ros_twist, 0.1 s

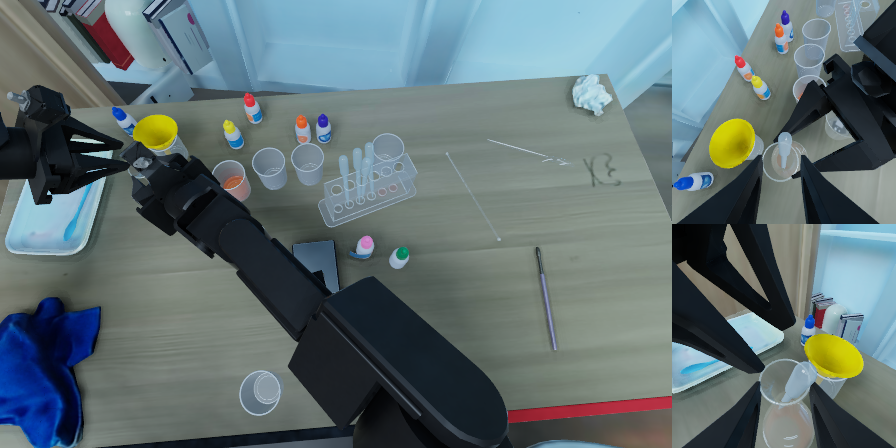R 597 238 105, 58 77 -26, 80 -60 0, 37. L 592 255 158, 39 -60 -70, -90 -41 -16, 29. Camera 356 -42 566, 33 1 -94, 2 -100 0

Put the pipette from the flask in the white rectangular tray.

right_twist: {linear: {x: 0.009, y: -0.010, z: 0.000}, angular: {x: 0.02, y: -0.02, z: -0.04}}
right_gripper: {position: 0.031}
left_twist: {linear: {x: 0.020, y: -0.030, z: -0.055}, angular: {x: 0.04, y: -0.04, z: -0.02}}
left_gripper: {position: 0.025}
